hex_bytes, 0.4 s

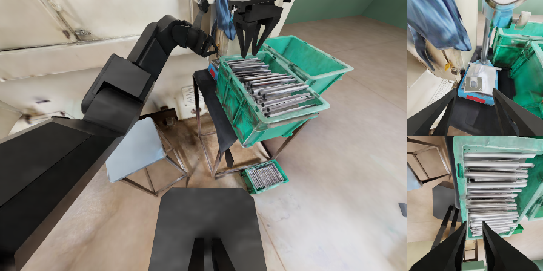R 117 141 331, 11 99 -11, 95 -7 30, 27. L 31 221 554, 75 46 48, 54 0 -84, 64. Base. Camera 352, 0 86 50, 100 -1 0

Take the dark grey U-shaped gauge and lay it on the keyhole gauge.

800800800800800800BB08027DF7CE80F80D8035BC800800800
